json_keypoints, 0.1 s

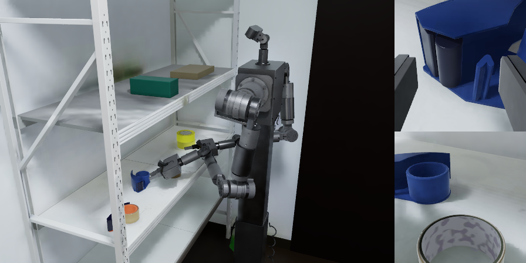R 375 41 139, 86 49 -13, 50 -87 0, 80. L 475 269 79, 81 38 -45, 42 -91 0, 34. Camera -332 1656 900, 35 -87 -34, -93 -37 0
{"right": {"points": [272.4, -18.8, 155.1, 350.5, 83.9, 138.9, 400.4, -2.8, 138.9]}, "left": {"points": [377.3, 224.0, 132.9, 486.1, 244.5, 79.1, 463.1, 293.9, 79.1]}}

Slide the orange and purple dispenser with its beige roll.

{"right": {"points": [272.5, -18.6, 155.3, 350.6, 84.1, 139.1, 400.5, -2.6, 139.1]}, "left": {"points": [366.0, 310.2, 128.3, 466.5, 328.7, 59.8, 443.2, 377.6, 60.2]}}
